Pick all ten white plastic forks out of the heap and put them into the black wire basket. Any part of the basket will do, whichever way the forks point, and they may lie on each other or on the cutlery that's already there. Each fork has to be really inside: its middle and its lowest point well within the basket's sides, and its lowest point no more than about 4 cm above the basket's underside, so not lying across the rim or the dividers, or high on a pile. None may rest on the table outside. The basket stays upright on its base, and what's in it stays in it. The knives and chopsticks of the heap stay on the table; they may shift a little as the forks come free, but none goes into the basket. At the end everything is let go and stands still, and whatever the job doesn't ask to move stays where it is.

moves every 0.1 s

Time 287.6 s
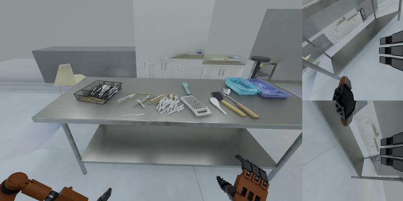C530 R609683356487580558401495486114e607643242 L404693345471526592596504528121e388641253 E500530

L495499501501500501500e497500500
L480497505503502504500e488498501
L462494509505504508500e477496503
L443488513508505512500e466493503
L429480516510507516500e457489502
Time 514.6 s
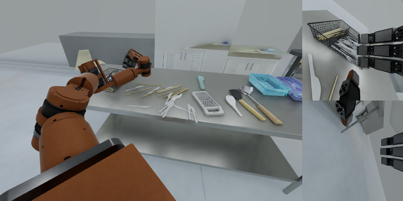C535 R659689218539581545429495570114e566648152 L463609503458590487416467542026e431583394 E553535

L611489438510508500500e554529492
L584487444508506497500e543522491
L549490463505504497500e526513493
L518497486e509505497
L503499498
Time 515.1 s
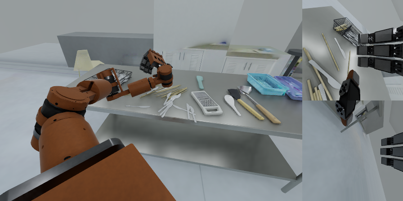C535 R659689219539581545429495570114e566648152 L499604480460591502419463546026e449593390 E553535

hold
hold
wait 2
L507503492e504503498
L525511472502502501500e516510493
L546518446504504501500e528518486
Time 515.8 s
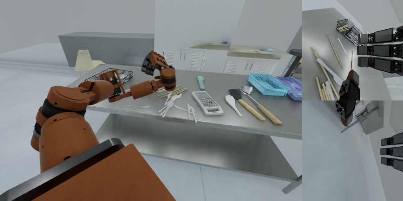C535 R659689219539581545429495570114e566648152 L505606472459591504420461546026e454595388 E553535

L560521423505506500500e539523479
L564519407506507497500e543525473
L560515400505508493500e544524468
L548511404504508491500e538520468
L534507422503507491500e529515473
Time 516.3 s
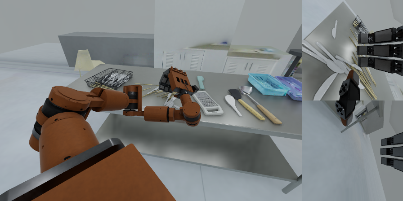C535 R659689218539581545429495570114e566648152 L535615424469593518423465553026e473606375 E553535

L519504452501504494500e518509482
L507501481e507503493
L502500497
hold
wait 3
L499506499
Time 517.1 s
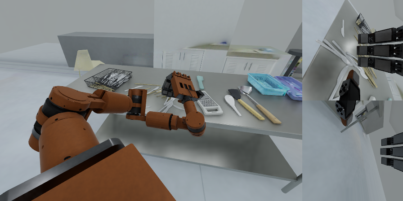C535 R659689218539581545429495570114e566648152 L537616416473594519423467554026e477609371 E553535

L498512499
L498514499
L498514499
L498514499
L498510499
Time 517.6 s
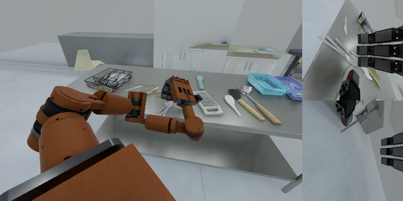C535 R659689218539581545429495570114e566648152 L537622415473594519423467554026e476611369 E553535

L499510499
L500513500
L500510500
L500507500
L500506500
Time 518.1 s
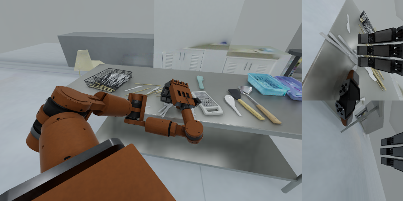C535 R659689218539581545429495570114e566648152 L536627415473594518422467554026e475613368 E553535

L505504502500503499500
L510501506500506499500
L512500507500506500500
L512501507500506500500
L512501507500506500500
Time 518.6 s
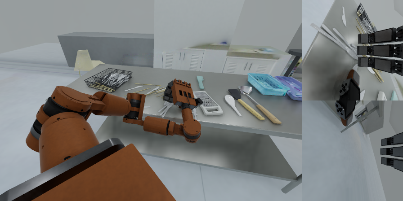C535 R659689218539581545429495570114e566648152 L542628418476595521428468561026e473613370 E553535

L508500505500504501500
L507500507500505501500
L509500510500507500500
L509501510500507500500
L508501510500507500500
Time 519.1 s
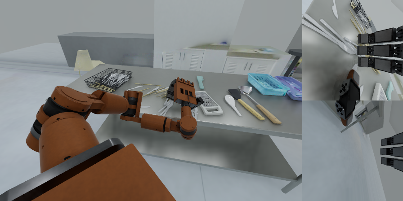C535 R659689218539581545429495570114e566648152 L546628422478595524436467569026e469612373 E553535

L505500506500504500500
L505500507500504500500
L508500510500507500500
L509500510500508500500
L508501510500507500500
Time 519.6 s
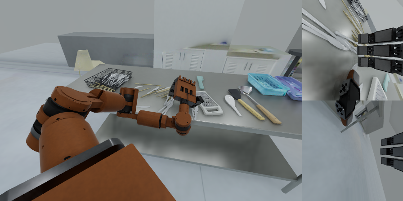C535 R659689218539581545429495570114e566648152 L550628427481595526444468576026e464610377 E553535

L505501506500504500500
L503500508500504501500
L505500512500506501500
L505500513500507500500
L505501513500507500500
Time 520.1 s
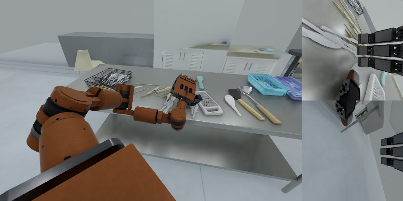C535 R659689218539581545429495570114e566648152 L553628432484595528452467582026e459607381 E553535

L504501512500506500500
L504500512500506500500
L505500513500507500500
L505500513500507500500
L504500513500507501500
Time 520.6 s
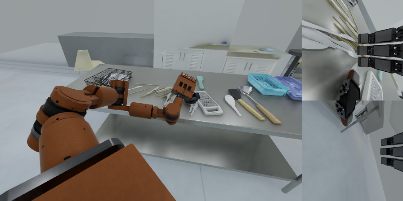C535 R659689218539581545429495570114e566648152 L556628439488595530463468587026e452603385 E553535

L504500512500506501500
L502501506
hold
L500494500
L500488500
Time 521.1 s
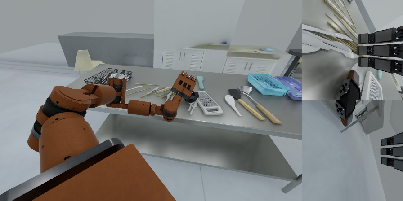C535 R659689218539581545429495570114e566648152 L557627441489595530467468589026e450601386 E553535

L500490500
L500490500
L500488500
L500486500
L500485501
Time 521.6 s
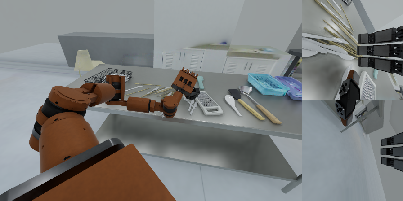C535 R659689218539581545429495570114e566648152 L557620441488595530467467589026e449598388 E553535

L500486501
L500486500
L500492500
hold
hold
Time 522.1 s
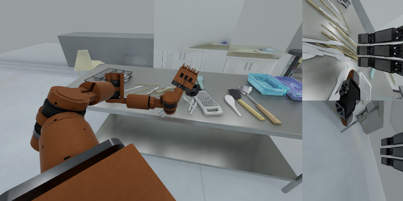C535 R659689218539581545429495570114e566648152 L557616441489595531467467589026e449596389 E553535

hold
L498499498501499500500e501502499
L493497494503496500500e503505497
L485494488504492500500e506508495
L477491481504489500500e508511493
L469491477504486500500e509514492
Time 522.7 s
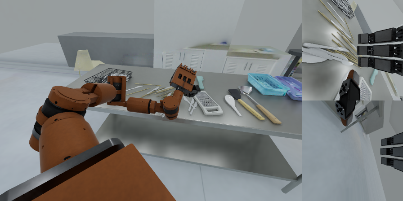C535 R659689218539581545429495570114e566648152 L551613437484593534458462583026e451599387 E553535

L463493472503485499500e510516490
L458497469501484498500e510516489
L456502467498483498500e510516489
L458505467496485498500e509515489
L462509471495487498500e507513490
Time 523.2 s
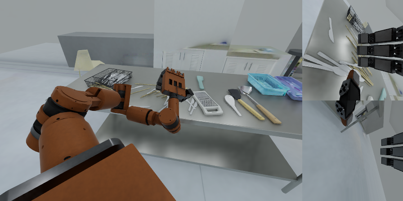C535 R659689218539581545429495570114e566648152 L528612420476593528436463567026e457607381 E553535

L471509477495490498500e505510492
L483506486497494499500e503506495
L494502495e501502499
hold
hold
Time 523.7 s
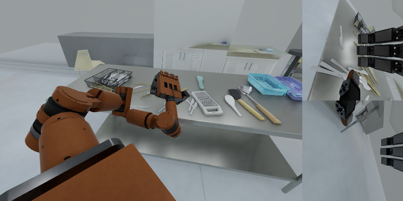C535 R659689218539581545429495570114e566648152 L520614414475594522428467561026e458610379 E553535

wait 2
L500506499
L499512499
L499514499
L498515499499501500500
L498515499e497499502
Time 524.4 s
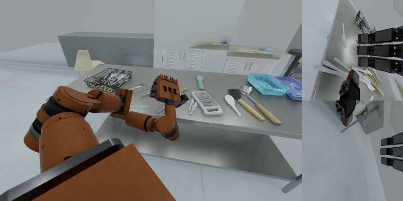C535 R659689218539581545429495570114e566648152 L520620413475595521429467562026e457612378 E553535

L499511499e500497502
L499512499
L500513500
L500510500
L500506500
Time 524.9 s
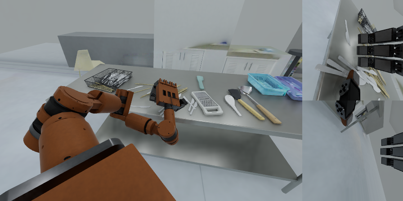C535 R659689218539581545429495570114e566648152 L519626413475595521429468562026e456612378 E553535

L500506500
L504504504
L508501509e506493504
L509500510e507492504
L510499510
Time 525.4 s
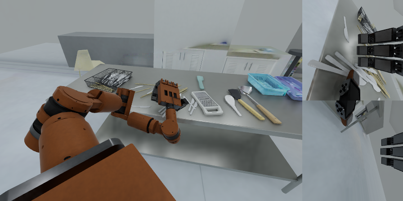C535 R659689218539581545429495570114e566648152 L522627416475594521429467562026e458611378 E553535

L510500510
L510500510
L508500509
L508500509
L509500510
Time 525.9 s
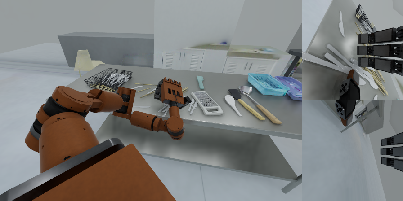C535 R659689218539581545429495570114e566648152 L527627422475594521429467562026e460610378 E553535

L509501510
L509501510
L509500510
L510500510
L509500508
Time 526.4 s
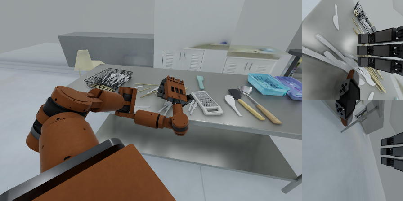C535 R659689218539581545429495570114e566648152 L532627427475594521429467562026e463609378 E553535

L508500508
L509500510
L509500511
L509500510
L510500510
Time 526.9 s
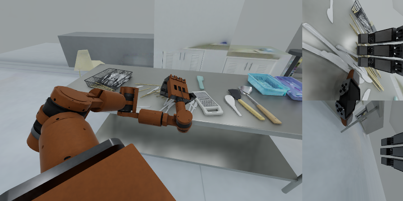C535 R659689218539581545429495570114e566648152 L537628432474594521429467562026e465609377 E553535

L510501510
L508501508
L504500504
hold
L500494500
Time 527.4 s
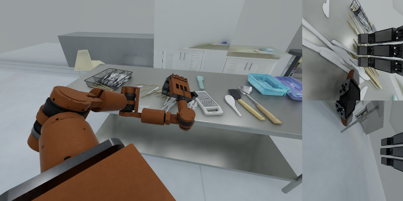C535 R659689218539581545429495570114e566648152 L540627435475594521429467562026e468608377 E553535

L500488500
L500490500
L500490501
L500488500
L500486500
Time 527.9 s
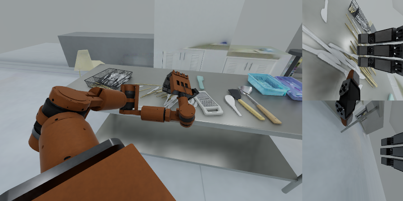C535 R659689218539581545429495570114e566648152 L540622435475594521429467563026e468606378 E553535

L500486500
L500486500
L500486500
L500492500
hold
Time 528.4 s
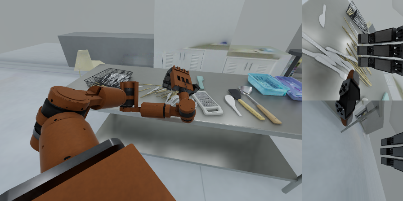C535 R659689218539581545429495570114e566648152 L540615435475594521429467563026e468603380 E553535

hold
hold
L494499494501499500500e498502500
L476497478503497501500e492508499
L456497460504494502500e485513498
L443500448503493500500e482516497
